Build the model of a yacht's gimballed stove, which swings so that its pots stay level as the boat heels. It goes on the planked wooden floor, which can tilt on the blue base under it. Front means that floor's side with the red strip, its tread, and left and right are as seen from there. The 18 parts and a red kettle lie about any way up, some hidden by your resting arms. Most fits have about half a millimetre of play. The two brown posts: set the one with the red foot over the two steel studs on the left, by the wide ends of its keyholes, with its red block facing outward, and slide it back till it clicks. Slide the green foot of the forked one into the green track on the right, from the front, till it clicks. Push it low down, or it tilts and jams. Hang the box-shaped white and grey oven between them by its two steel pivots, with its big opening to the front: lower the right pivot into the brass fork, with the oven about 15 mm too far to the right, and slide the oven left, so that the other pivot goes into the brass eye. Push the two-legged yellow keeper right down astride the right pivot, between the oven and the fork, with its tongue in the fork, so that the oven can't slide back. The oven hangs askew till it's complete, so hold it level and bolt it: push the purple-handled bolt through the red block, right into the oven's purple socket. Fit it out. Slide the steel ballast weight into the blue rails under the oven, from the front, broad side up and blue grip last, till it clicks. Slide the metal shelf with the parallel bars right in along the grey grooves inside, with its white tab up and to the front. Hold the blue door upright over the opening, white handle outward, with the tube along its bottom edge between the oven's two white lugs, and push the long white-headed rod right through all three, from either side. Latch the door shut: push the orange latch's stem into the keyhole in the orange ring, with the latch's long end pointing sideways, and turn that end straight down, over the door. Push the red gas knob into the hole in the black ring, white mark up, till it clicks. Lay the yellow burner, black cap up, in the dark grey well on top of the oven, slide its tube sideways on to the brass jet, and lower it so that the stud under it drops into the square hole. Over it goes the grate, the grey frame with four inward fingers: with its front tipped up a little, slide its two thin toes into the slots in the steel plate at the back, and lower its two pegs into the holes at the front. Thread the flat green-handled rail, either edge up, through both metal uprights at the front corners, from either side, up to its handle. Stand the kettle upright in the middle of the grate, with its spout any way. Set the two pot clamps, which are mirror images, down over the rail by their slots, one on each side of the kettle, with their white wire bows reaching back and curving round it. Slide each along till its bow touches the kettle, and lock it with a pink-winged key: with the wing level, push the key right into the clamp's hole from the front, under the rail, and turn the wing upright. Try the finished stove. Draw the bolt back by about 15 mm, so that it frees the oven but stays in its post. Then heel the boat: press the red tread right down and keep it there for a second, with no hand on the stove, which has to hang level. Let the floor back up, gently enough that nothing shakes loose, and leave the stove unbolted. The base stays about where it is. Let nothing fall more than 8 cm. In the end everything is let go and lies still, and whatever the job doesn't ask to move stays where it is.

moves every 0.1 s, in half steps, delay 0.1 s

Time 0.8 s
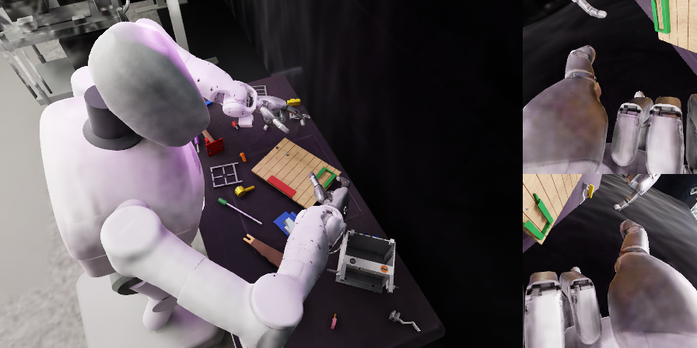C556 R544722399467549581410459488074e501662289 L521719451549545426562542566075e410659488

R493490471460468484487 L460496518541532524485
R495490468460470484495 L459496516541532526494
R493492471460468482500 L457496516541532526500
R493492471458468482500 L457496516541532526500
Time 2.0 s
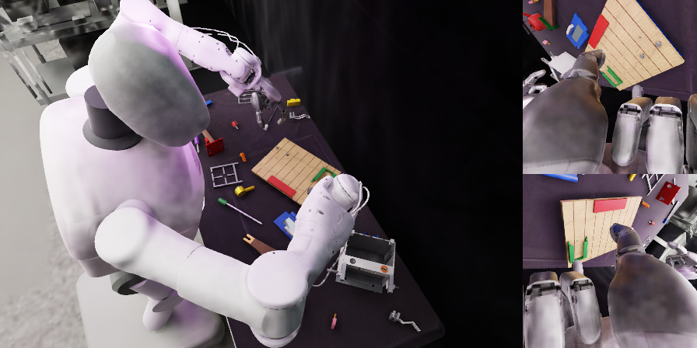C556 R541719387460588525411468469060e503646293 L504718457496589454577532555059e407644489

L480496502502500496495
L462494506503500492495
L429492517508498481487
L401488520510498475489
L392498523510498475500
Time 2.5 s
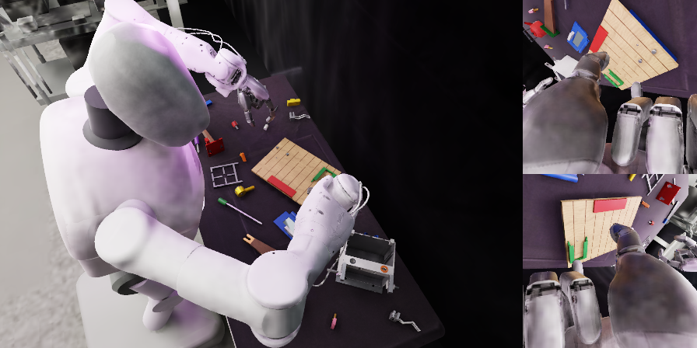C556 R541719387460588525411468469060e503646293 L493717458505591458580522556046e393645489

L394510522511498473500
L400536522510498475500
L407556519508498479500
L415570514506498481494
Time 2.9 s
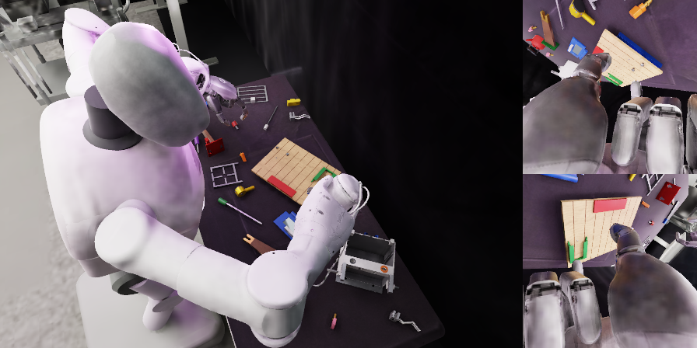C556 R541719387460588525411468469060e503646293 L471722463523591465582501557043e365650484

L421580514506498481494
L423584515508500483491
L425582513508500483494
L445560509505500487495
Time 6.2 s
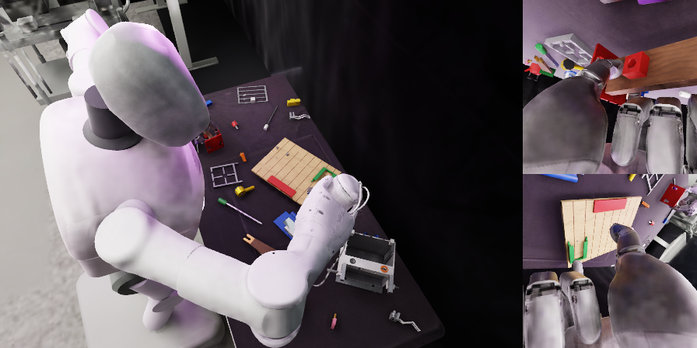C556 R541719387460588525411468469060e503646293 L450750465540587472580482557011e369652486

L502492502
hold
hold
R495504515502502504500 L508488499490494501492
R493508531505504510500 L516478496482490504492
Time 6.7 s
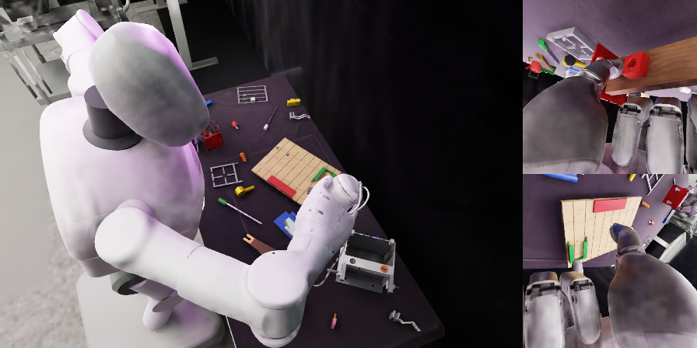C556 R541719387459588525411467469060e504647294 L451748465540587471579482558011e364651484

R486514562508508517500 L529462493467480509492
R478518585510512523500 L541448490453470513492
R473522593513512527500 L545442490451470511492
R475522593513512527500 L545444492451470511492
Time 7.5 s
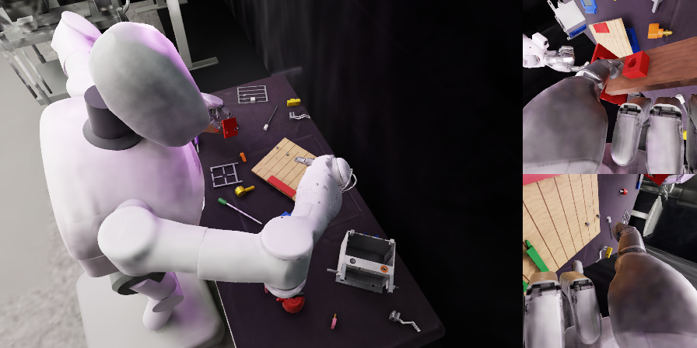C556 R532726421439564546422442476066e508659318 L466729462547562437549542577011e361651482

R473522593513514527500 L537484490446476507492
R473522593513514527500 L537490492446476505492
R480516568508510519500 L535492493446476503492
R484510546505504512500 L533494491446478503492
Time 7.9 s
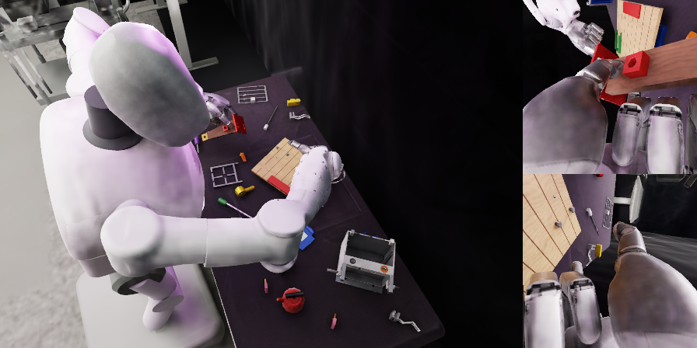C556 R527731440433547558432430478067e506668332 L475726460558535427532573561011e369651486

R494504521503502506500 L533494491444476503492
R497502506 L533494491444476503492
L531496491446476503492
L531496491446476501492
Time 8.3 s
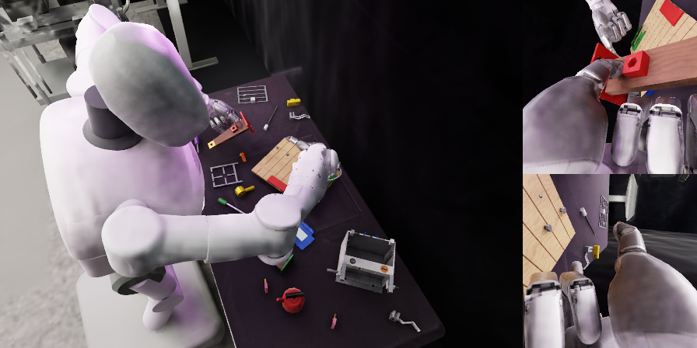C556 R526732444432544559434428478067e505670336 L482724459571506430521593530011e379650489

L531494491446476501492
L529494491446476503492
L529496491444474503492
L529496493444474503492
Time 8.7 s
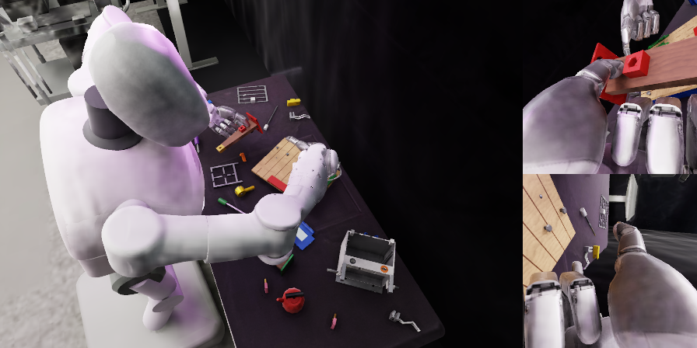C556 R526732444432544559434428478067e505670336 L488723457583482448517598493011e387652490

L529496491446474505492
L529496491446474505492
L529496491446474505492
L527498491446472505492
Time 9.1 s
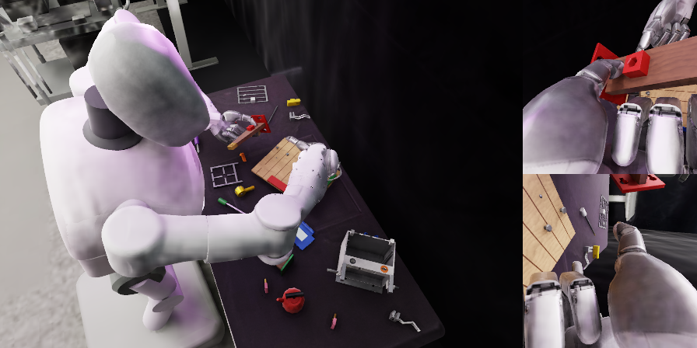C556 R526732444432543559434428478067e505670336 L495722456592469477519588457011e393656490

L527504489446472507492
L527510489447474509492
L527512489447474509492
L527516491449472509492
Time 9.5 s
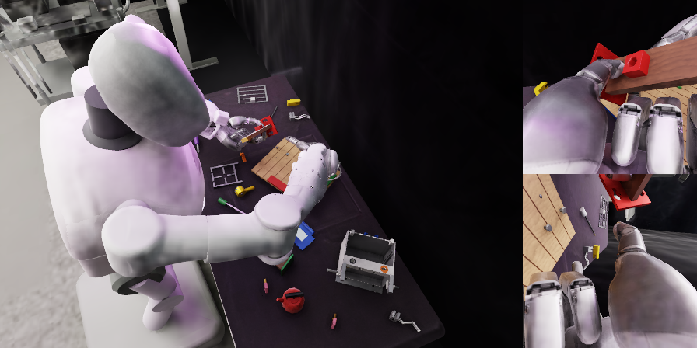C556 R526732444432543559434428478067e505670336 L501724455596472510526566430011e399660489

L527520491449472511492
L525522492447472511492
L525522492447472511492
L527524491447474511492
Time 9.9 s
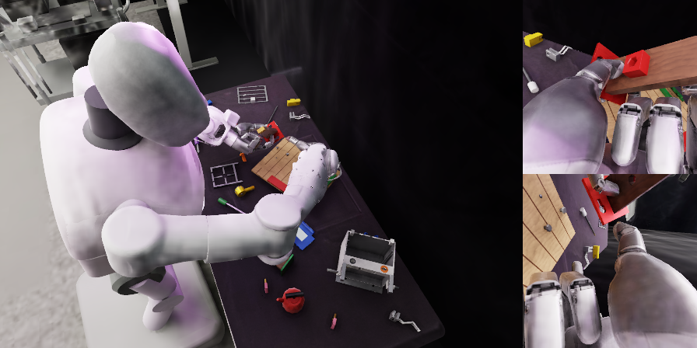C556 R526732444432543559434428478067e505670336 L506728454592490538539538416011e405665488

L527524491449474511492
L527524491449472511492
L527524491447472511492
L527526491447472511492e475584472
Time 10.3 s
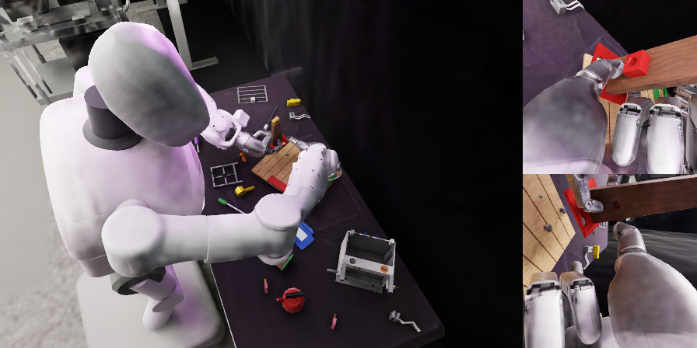C556 R526732444432543559434428478067e505670336 L512734452581517556555509417011e408672485

L517546492467482507492e473588466
L504570500482490506492e485568469
L502542498492498501492
L500510498
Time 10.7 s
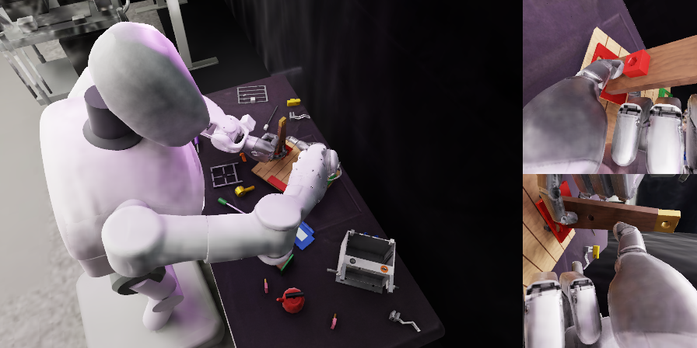C556 R526732444432543559434428478067e505670336 L515744451574533559564494424011e406685480

hold
hold
hold
L502496498502498500492
L502496496502496500492
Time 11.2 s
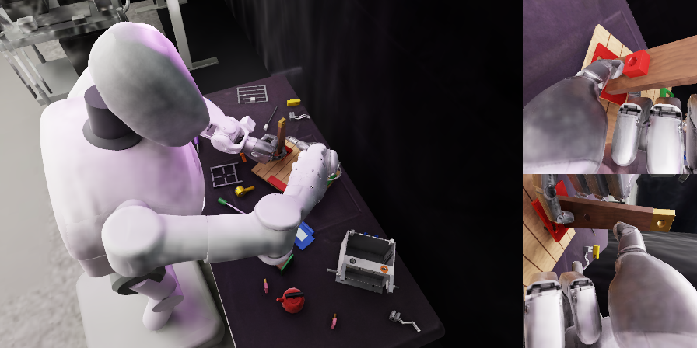C556 R526732444432543559434428478067e505670336 L515744451574533559564494424011e405686479

L502498496
Le491512493
Le491512495
hold
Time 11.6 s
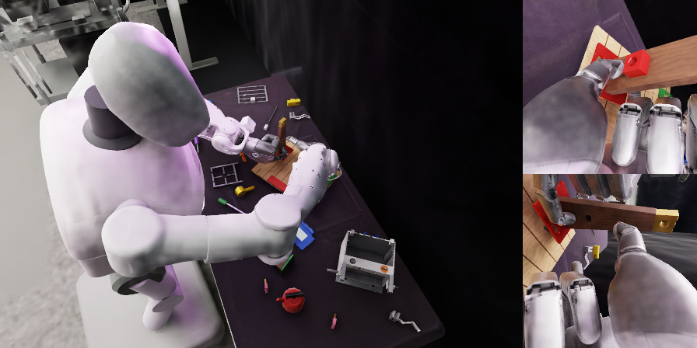C556 R526732444432543559434428478067e505670336 L515744451573532561565494425011e405687479

hold
hold
hold
hold
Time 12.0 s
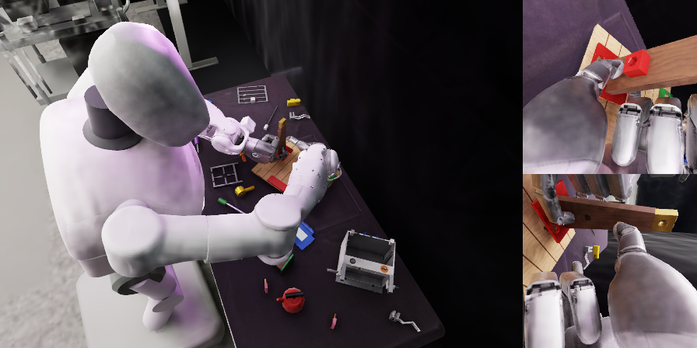C556 R526732444432543559434428478067e505670336 L515744451573532561566494425011e405687479

hold
hold
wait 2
L500504500
L500506500e483526486
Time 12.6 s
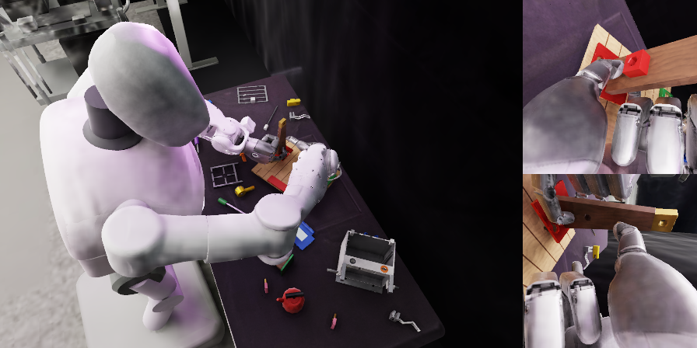C556 R526732444432543559434428478067e505670336 L515744451573532561565494425011e405688478

L500506500e478532482
L498510500
L500508502
L500504500
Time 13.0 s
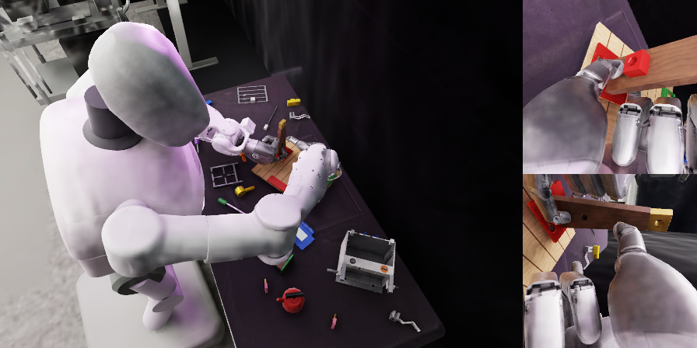C556 R526732444432543559434428478067e505670336 L515745451573532561565494425011e402692476

L500504500e484522483
L500506500e482528480
L498512500
L500506500
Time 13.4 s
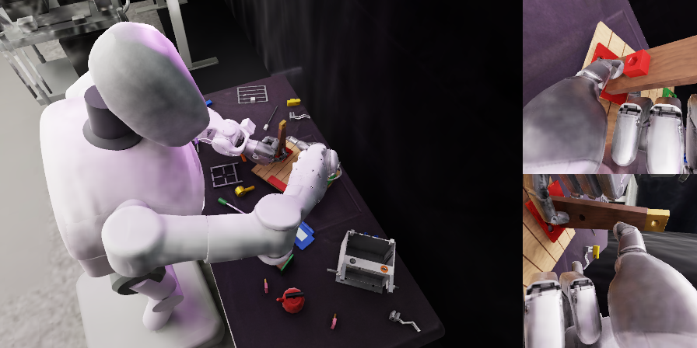C556 R526732444432543559434428478067e505670336 L515746451573532561565494425010e400695474

L498506500
L498504500e493508493
Le493508495
L498504500
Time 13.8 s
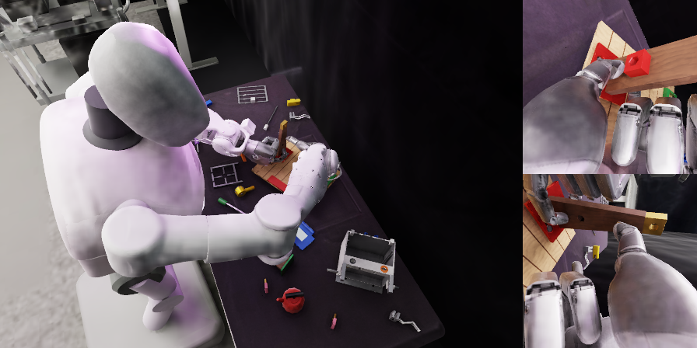C556 R526732444432543559434428478067e505670336 L515746451573532561565494425010e400696473

hold
hold
hold
L498504500500500498492
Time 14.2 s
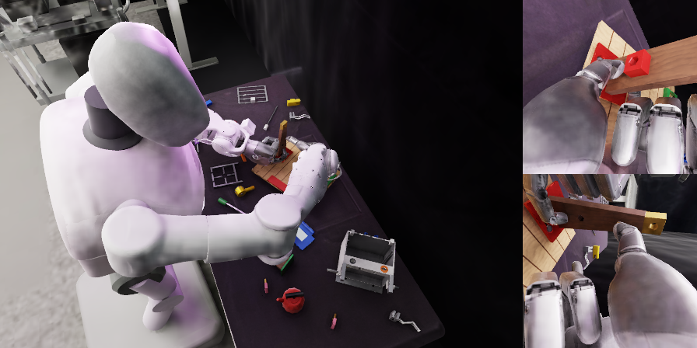C556 R526732444432543559434428478067e505670336 L515747451573532561565494425010e400696473

L500508500501498494492
L500508500
L502500502
L504500504e491516487
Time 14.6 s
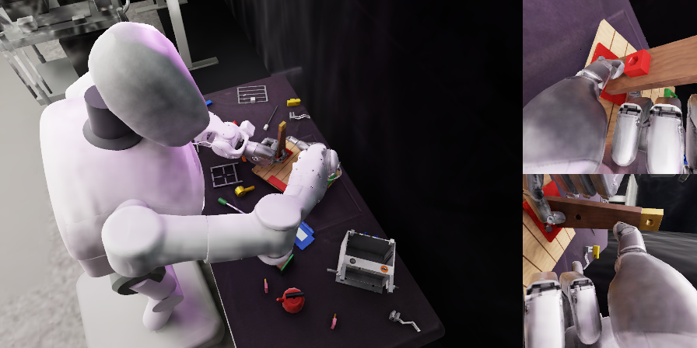C556 R526732444432543559434428478067e505670336 L515748451573530561566493425010e399697472

L505500506e491518485
L504500504
L502500504
L503500506
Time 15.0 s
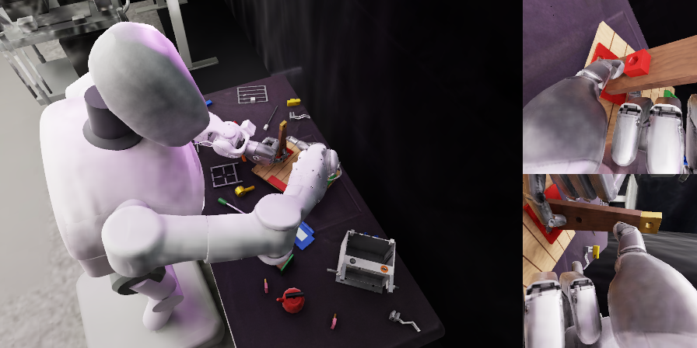C556 R526732444432543559434428478067e505670336 L516748452573530561566492425010e398699470

L505500506
L507500507e495512488
L505500508e495512488
hold
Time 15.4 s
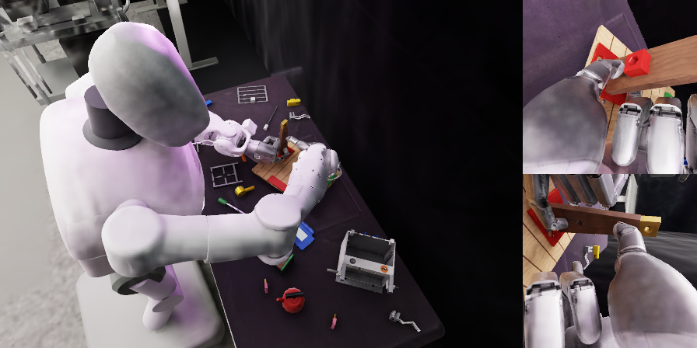C556 R526732444432543559434428478067e505670336 L517748453573530561566493425010e398700469

hold
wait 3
L500496500500500500527
L500492500500500500527
L487486489500500500519
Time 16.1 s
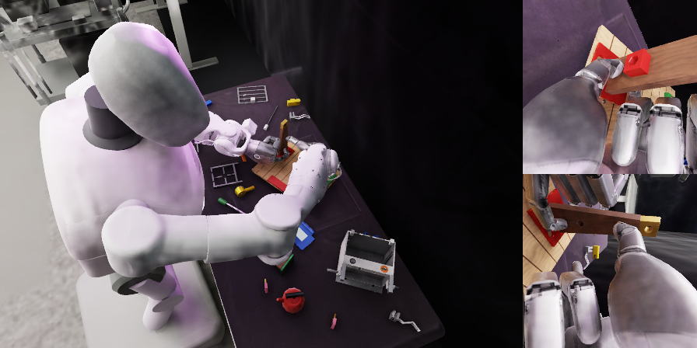C556 R526732444432543559434428478067e505670336 L517748453573530561566493425021e397700469

L474482478
L470484477
L470486479e471504495
L483492488e481506492
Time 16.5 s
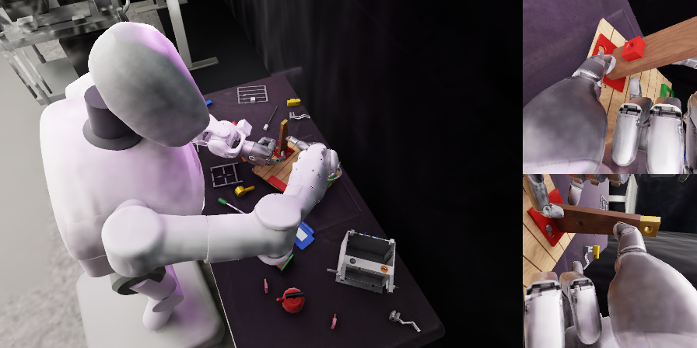C556 R526732444432543559434428478067e505670336 L511744448573531561566493425032e394700470

L496498498
L502496502
L502496500
hold
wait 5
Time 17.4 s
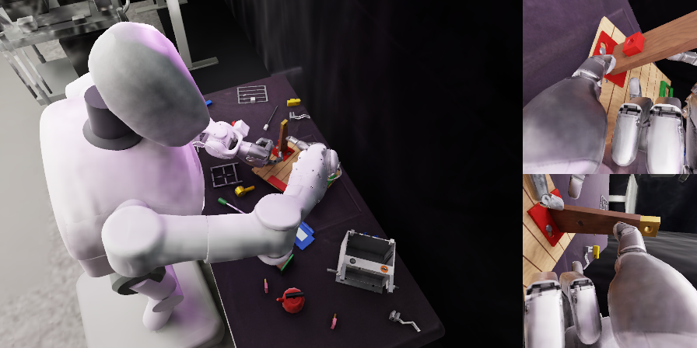C556 R526732444432543559434428478067e505670336 L510744447573530561566493425032e392700469

L498498482500508500500
L498496462500516500500
L497492428502532502511
L494488400502544504511
L494488392503546506514
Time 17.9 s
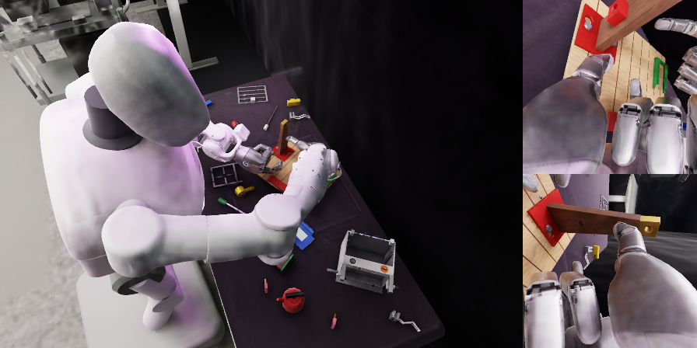C556 R526732444432543559434428478067e505670336 L510742435583531547551494414039e393700470

L496488392503546506509
L495490390502548504505
L495492390502548504500
L495500390502548504500
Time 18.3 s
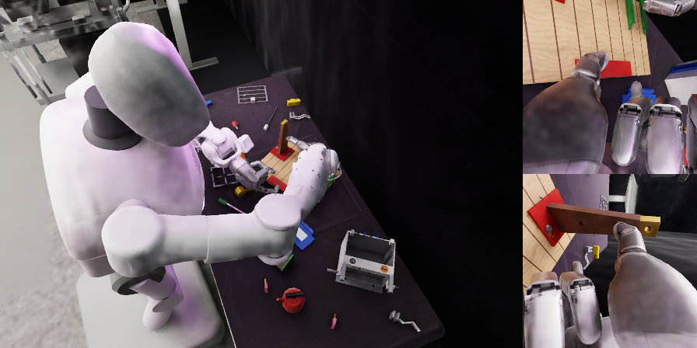C556 R526732444432543559434428478067e505670336 L508740412593533516518497402049e399700469

L495504390502548504500
L495510390504546504500
L495516390502546504500
L495520390502546504500
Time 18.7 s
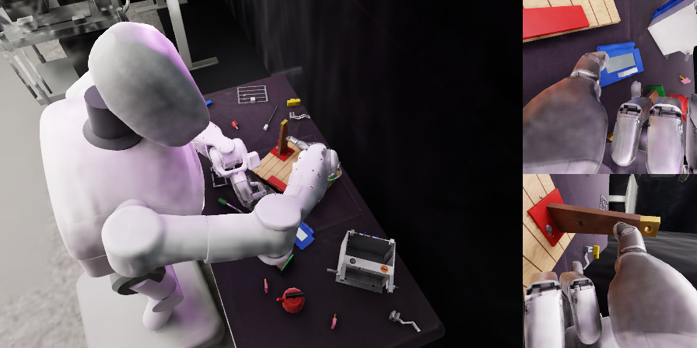C556 R526732444432543559434428478067e505670336 L507742388592536484483499401049e411702465

L496520392502546504500
L495520390502548504507
L495520390502548504507
L498514418500534502505
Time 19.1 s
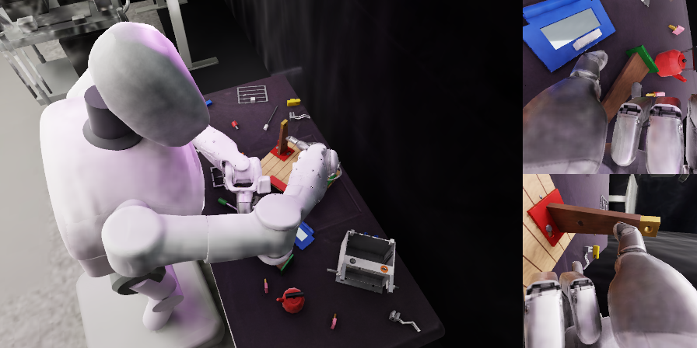C556 R526732444432543559434428478067e505670336 L506747365579540454450500413054e425703455

L499508444500522502500e558474476
L498504474502512502500e540474494
L502498496
hold
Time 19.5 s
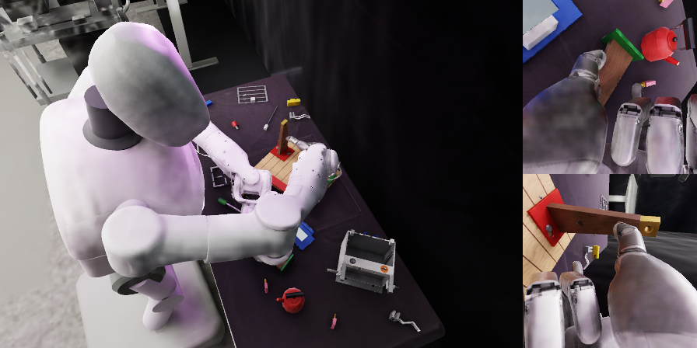C556 R526732444432543559434428478067e505670336 L506749355572541444438500421056e435700449

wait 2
L511516491500498500500
L524532480
L524532476498498500494
L520530478498500500494e534484473
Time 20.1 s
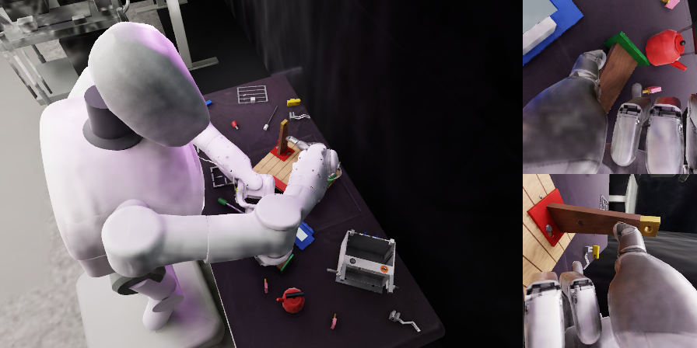C556 R526732444432543559434428478067e505670336 L509753353572541445439499420056e437700445

L515522485500500500495e534476483
L513512491
L506506495
hold
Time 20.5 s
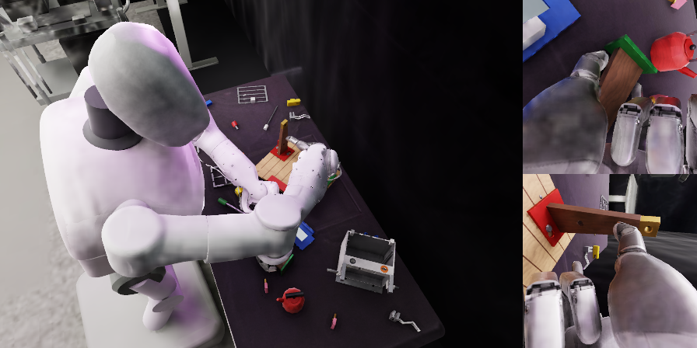C556 R526732444432543559434428478067e505670336 L512757350572541445440499420051e442698441

hold
hold
hold
L500500500500500500480
L500500500500500500480
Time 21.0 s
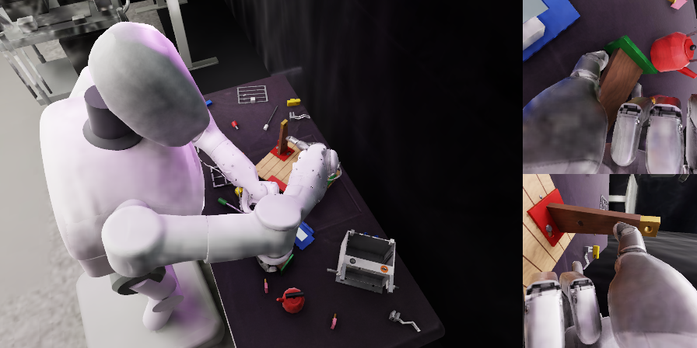C556 R526732444432543559434428478067e505670336 L512757350572541445440499420047e442698441

L500500500500500500491
L500500500500500500491
L500500500500500500491
L500496500
L500490500
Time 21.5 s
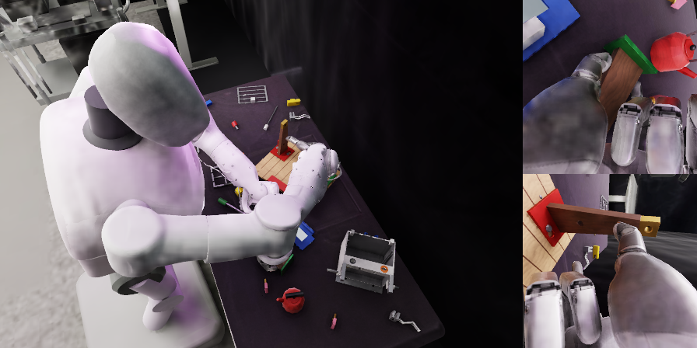C556 R526732444432543559434428478067e505670336 L512757350572541445440499420042e442697441

L500480500e515478513
L500474500e518472516
L502466502
L500460502
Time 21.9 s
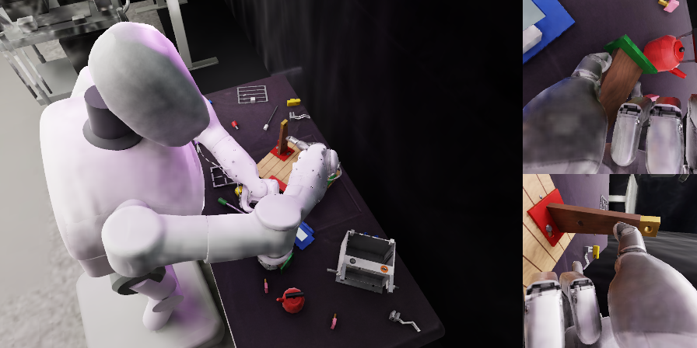C556 R526732444432543559434428478067e505670336 L512753350572541444439499420042e444694444

L502476502
L502494502
hold
hold
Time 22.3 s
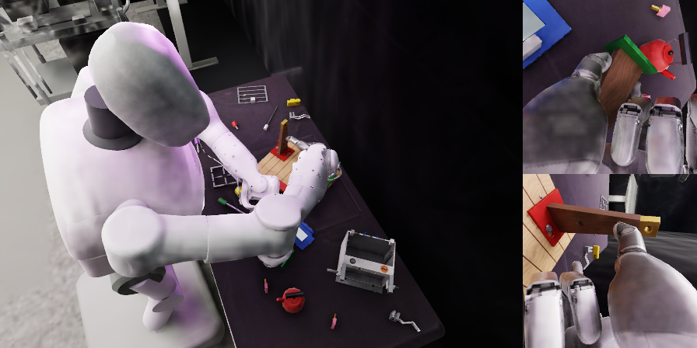C556 R526732444432543559434428478067e505671335 L512749350572541445440499420042e445693446

hold
R509500485507506505500 L492496501505506493490
R517502470511512511500 L484490502513512485490
R537508442518526516500 L470482505523522472490
R549508421524534518500 L456474506533532463490
R555512408521536514500 L457472510534534461490e521444532
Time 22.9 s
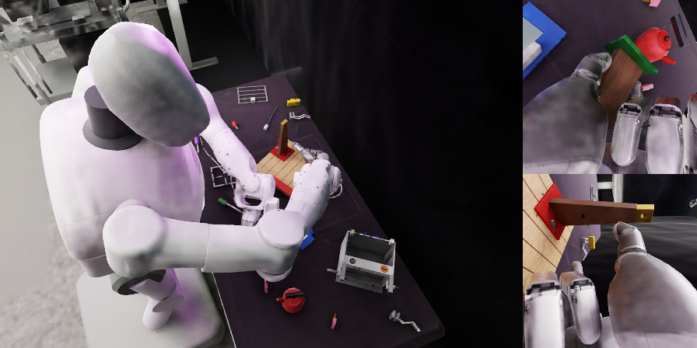C556 R531732435438530572438424478067e505674326 L507746350571537440431519430042e446689449

R554510410519536508500 L459474510534534461490e525438526
R550512411516536502500 L467476515536534460490
R548514411514536501500 L474478519537534462490
R542532414507538507500 L486482525537536464490
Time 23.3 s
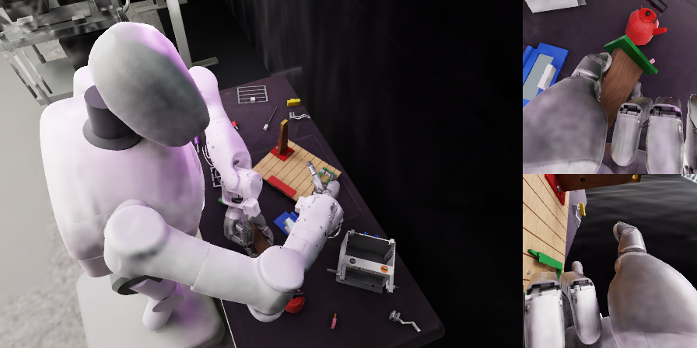C556 R542734417458516589437424484068e503678307 L499740353565534432427555459042e450677454

R534548418503538512500 L495484529537538466490e532416499
R519544444503526514500 L505486534539538466490e535404489
R509536467503516514500 L513488535539538466490
R503516486503506508500 L516492539539538468490
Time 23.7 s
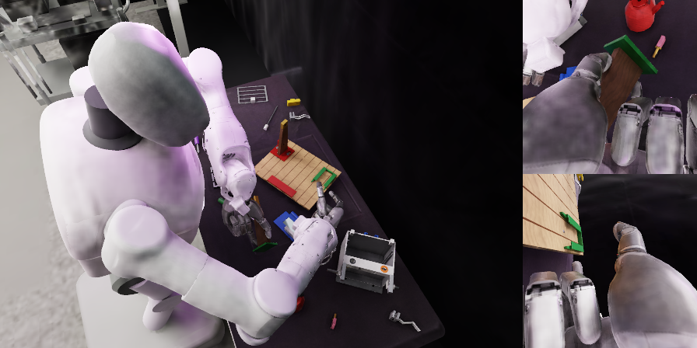C556 R548743403478510597441419495068e499681298 L498737359554540426439579498042e456661453

R500504496 L518492540539538468490e521408470
L518492540539538468490e520400460
L520490538539538468490
L520490540539538470490
